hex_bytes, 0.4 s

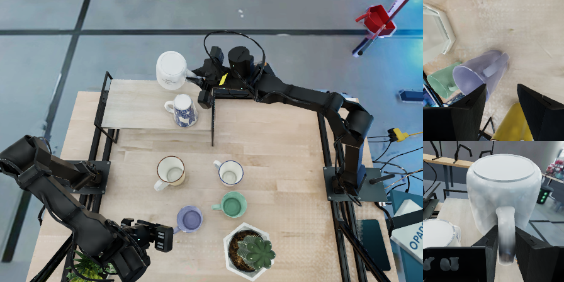R -72 625 463, -93 24 28, 24 -19 95, 14. L -157 776 8, 51 84 18, -86 48 17, 35. Camera 899, -1 93 36, 100 1 0

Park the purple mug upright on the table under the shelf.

78880A7F47E96F58D4FFF89B7E87E97FD6E0AC28B1
